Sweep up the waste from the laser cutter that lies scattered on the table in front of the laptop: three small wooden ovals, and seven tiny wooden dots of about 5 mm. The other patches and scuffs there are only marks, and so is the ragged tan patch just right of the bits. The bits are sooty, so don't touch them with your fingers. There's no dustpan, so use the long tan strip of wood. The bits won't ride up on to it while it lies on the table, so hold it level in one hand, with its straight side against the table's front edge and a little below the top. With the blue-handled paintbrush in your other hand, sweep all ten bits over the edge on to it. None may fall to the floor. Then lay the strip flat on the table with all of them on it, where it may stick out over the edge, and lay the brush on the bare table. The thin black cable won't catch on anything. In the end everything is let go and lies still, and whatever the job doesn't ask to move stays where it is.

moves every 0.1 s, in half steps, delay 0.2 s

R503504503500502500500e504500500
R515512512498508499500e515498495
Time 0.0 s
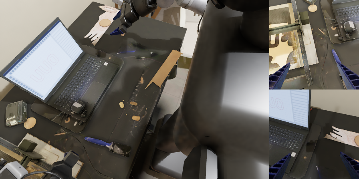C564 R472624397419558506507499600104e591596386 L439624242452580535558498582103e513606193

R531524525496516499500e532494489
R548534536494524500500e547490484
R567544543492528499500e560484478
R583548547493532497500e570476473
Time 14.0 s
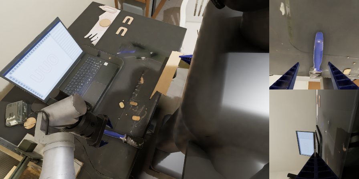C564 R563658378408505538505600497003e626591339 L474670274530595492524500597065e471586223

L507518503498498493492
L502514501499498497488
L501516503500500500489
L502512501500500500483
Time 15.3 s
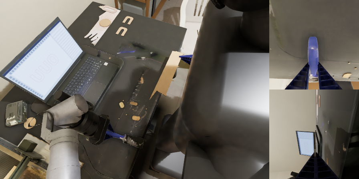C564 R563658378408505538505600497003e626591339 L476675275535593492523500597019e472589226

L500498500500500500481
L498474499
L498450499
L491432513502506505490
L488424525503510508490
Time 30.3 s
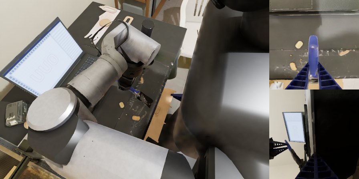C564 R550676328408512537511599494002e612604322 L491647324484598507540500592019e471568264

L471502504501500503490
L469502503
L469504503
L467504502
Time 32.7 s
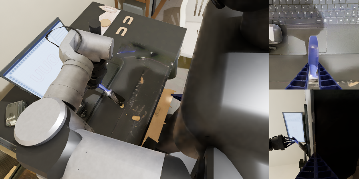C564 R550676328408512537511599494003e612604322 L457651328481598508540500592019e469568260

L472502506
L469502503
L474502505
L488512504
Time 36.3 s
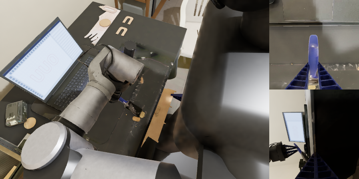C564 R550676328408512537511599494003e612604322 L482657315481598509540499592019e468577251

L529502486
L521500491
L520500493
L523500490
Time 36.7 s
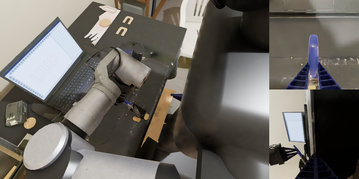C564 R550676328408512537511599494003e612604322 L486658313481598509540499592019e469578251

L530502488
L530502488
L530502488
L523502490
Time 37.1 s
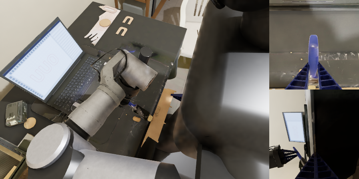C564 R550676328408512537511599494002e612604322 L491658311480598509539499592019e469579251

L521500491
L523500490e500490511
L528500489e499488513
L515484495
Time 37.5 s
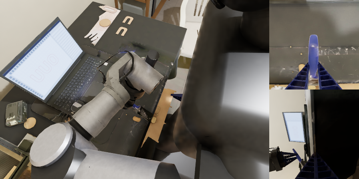C564 R550676328408512537511599494002e612604322 L496658309481598509539500592019e469579252

L507472498
L498460521
L496458539
L495456552e502458546
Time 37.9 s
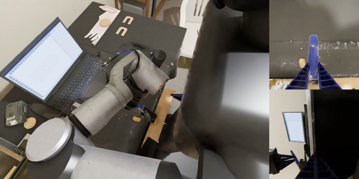C564 R550676328408512537511599494002e612604322 L498653308481598508540500592019e469575255

L494456549e502452544
L492472531
L498490512
hold
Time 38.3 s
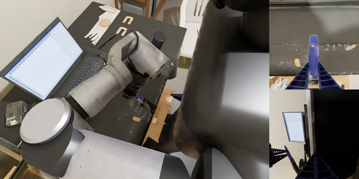C564 R550676328408512537511599494002e612604322 L497646317481598509540500592019e469570260

hold
L489502502
L476504501
L468506499
L471506497
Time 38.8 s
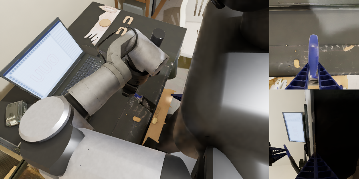C564 R550676328408512537511599494002e612604322 L495646317481598509541500591019e469569260

L470506499e494488489
L468506499e494488489
L473504498
L475504497
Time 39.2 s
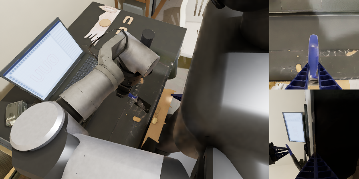C564 R550676328408512537511599494002e612604322 L488647317481598509540499592019e467567257

L475506497499500502490
L469506497
L468506499
L468506499
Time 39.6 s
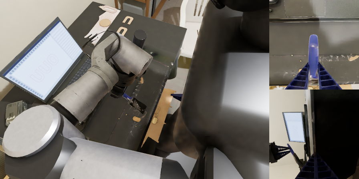C564 R550676328408512537511599494002e612604322 L484648317480598509541500591019e467567255

L471506497
L477504498
L475504497501498503490
L473506498
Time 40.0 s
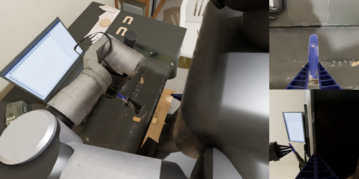C564 R550676328408512537511599494002e612604322 L478649317480598509540500591019e466566253

L469508497
L469506497
L469506497
L469506497e499512487
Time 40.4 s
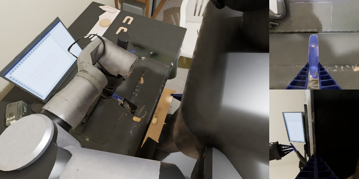C564 R550676328408512537511599494002e612604322 L473650317479597509540500591019e465567251

L477506498e500512489
L475504497
L471504497
L468506499
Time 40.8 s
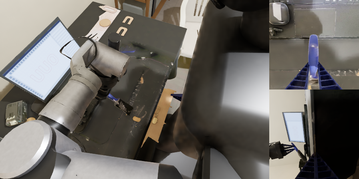C564 R550676328408512537511599494002e612604322 L467651316479597509541500591019e465568249

L470506499502498501490
L468504499
L467504498
L477504498
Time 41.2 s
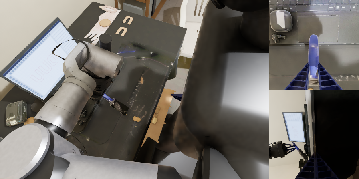C564 R550676328408512537511599494002e612604322 L461652316478597510540500592019e465568248

L490514498
L498524499
L501522498
L505518498
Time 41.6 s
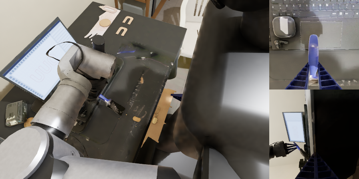C564 R550676328408512537511599494002e612604322 L459655316478597510539500592019e465569248

L505516498
L516512493
L525506490
L529504486
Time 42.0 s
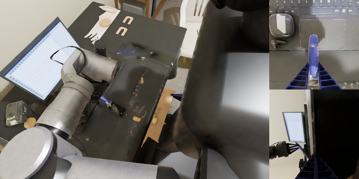C564 R550676328408512537511599494002e612604322 L460657315478597510539499592019e465571247

L527504485e502516488
L518502488e503516493
L521502491
L523502490498500499490
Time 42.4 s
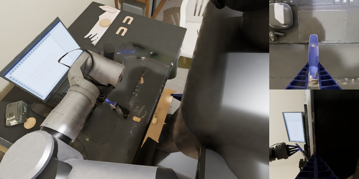C564 R550676328408512537511599494002e612604322 L466658313478597510540500592019e466572246

L527502487
L528502487
L521502489
L520504488499500497490
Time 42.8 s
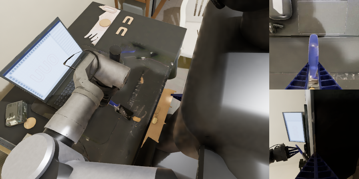C564 R550676328408512537511599494002e612604322 L471658311479597509540500592019e466573245

L522504487
L527504485
L527502485
L517502489
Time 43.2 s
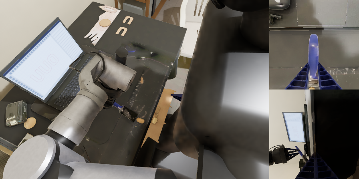C564 R550676328408512537511599494002e612604322 L475658309480598509539500592019e466574245

L517502489
L522502487498500499490
L527502485e505518491
L528502487e505520491
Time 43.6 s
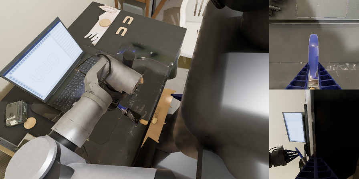C564 R550676328408512537511599494002e612604322 L480658307480598508539500592019e466575244

L524502492
L523502492
L526502489
L531502486
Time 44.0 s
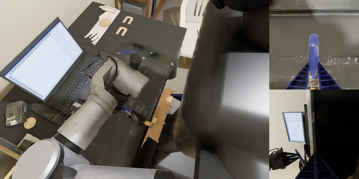C564 R550676328408512537511599494002e612604322 L484659305480598508539500592019e467578244

L530500488
L523500490
L523500492
L524502488
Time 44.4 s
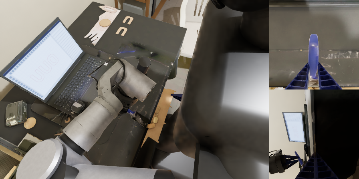C564 R550676328408512537511599494002e612604322 L490659302480598508539500592019e468579244

L521502491
L510488495
L503472499e490472503
L497446531e489456528
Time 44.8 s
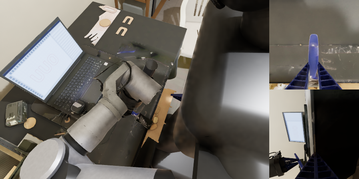C564 R550676328408512537511599494002e612604322 L493658301481598507540501592019e468578245

L490430560
L492452548
L494484517
hold
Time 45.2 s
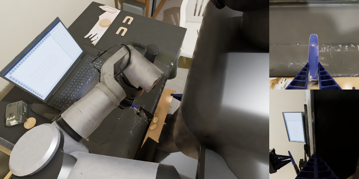C564 R550676328408512537511599494002e612604322 L492648308480598508540500592019e467573250

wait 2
R499500502
R497500501
R497500501500502500499
R500500500
hold
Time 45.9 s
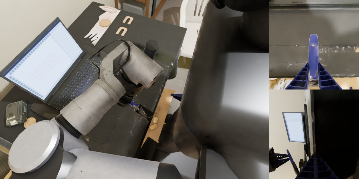C564 R550676328408512537511599494002e612604322 L492648308480598508540500592019e467572251

hold
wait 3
L489502500
L476504501
L470504501
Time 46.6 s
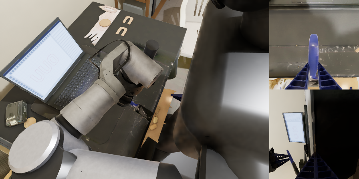C564 R550676328408512538511599494002e612604322 L490648308480598508540501592019e466572250

L471502502502500501490
L471502502e492482488
L471502504e494482489
L467502502501498503490
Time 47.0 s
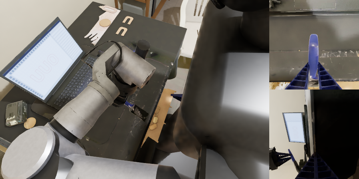C564 R550676328408512538511599494002e612604322 L485648308480598508540500592019e466571248

L470504501
L469504503
L470504501
L471504502502500501490
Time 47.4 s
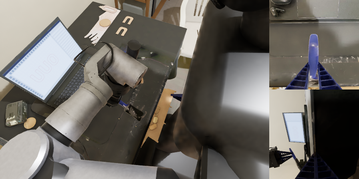C564 R550676328408512538511599494002e612604322 L479649309479597509540500592019e465569246

L471504502
L469502503501500503490
L469502503
L469502503
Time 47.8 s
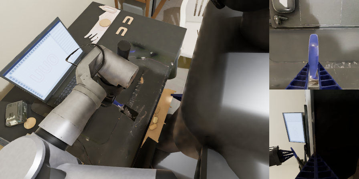C564 R550676328408512538511599494002e612604322 L473650309478597509540500592019e464568244

L469502503503498503490
L471502504
L471504504
L470504501
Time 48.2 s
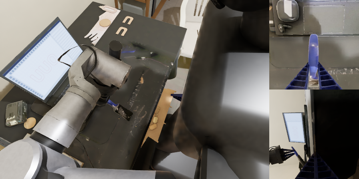C564 R550676328408512538511599494002e612604322 L468650309477597510540500592019e464568243

L470502501
L469502503
L469502503501500503490e501510492
L469502503e503512493
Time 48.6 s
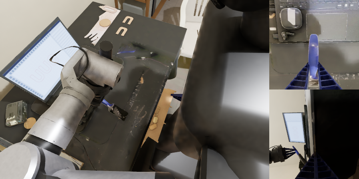C564 R550676328408512538511599494002e612604322 L461651309477597510540500592019e464568242

L471504502
L471504504
L471504504502498501490
L471504502
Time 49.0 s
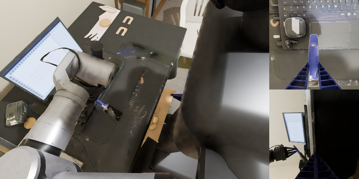C564 R550676328408512538511599494002e612604322 L455652310476596510540501591019e464569241

L471502502501500503490
L482512502
L493524502
L503522499
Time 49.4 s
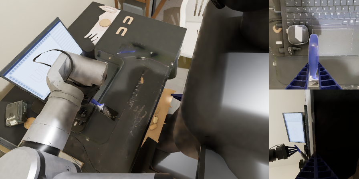C564 R550676328408512538511599494002e612604322 L450652310474596511540500592019e464569241

L506516500
L506516500
L517514496
L525506490501500498490
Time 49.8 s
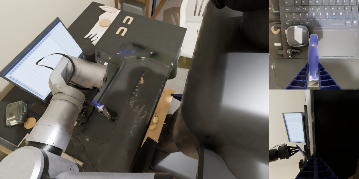C564 R550676328408512538511599494002e612604322 L451656310474596511540501592019e464571241

L530504488
L527504487499500497490
L528504487
L527504487e504514489
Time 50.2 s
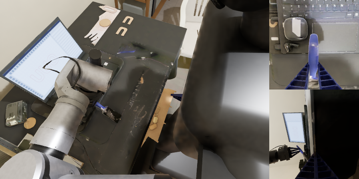C564 R550676328408512538511599494002e612604322 L456657308476596511540500592019e465573239

L528504487499500497490e504516489
L530504488
L528502489
L526502489499502497490
